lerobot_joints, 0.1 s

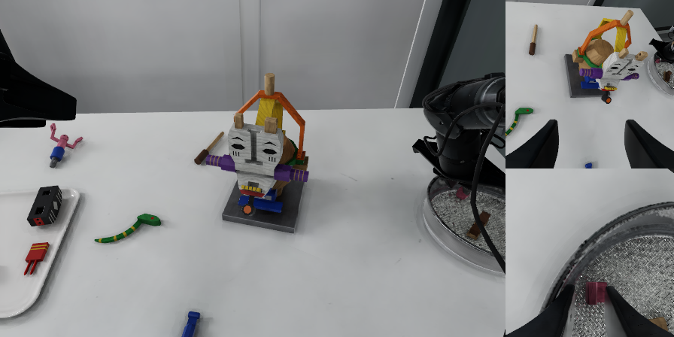R joints 0 125 -85 -37 47 77, 461 -400 36, 21 -47 -86, -82 -56 10, 20. L joints 7 63 -58 -49 59 36, 286 177 303, 57 -56 -60, -41 -83 39, 49. Camera -2 -21 470, 76 1 -65, 0 -100 -1
{"right_j1.pos": -0.1, "right_j2.pos": 124.6, "right_j3.pos": -84.9, "right_j4.pos": -37.2, "right_j5.pos": 46.9, "right_j6.pos": 77.2, "right_grip.pos": 20, "left_j1.pos": 6.5, "left_j2.pos": 62.9, "left_j3.pos": -58.3, "left_j4.pos": -49.0, "left_j5.pos": 59.0, "left_j6.pos": 35.7, "left_grip.pos": 49}

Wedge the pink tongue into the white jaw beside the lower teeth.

{"right_j1.pos": -0.1, "right_j2.pos": 124.5, "right_j3.pos": -84.3, "right_j4.pos": -37.4, "right_j5.pos": 46.6, "right_j6.pos": 77.5, "right_grip.pos": 5, "left_j1.pos": 6.5, "left_j2.pos": 62.9, "left_j3.pos": -58.3, "left_j4.pos": -49.0, "left_j5.pos": 59.0, "left_j6.pos": 35.7, "left_grip.pos": 50}
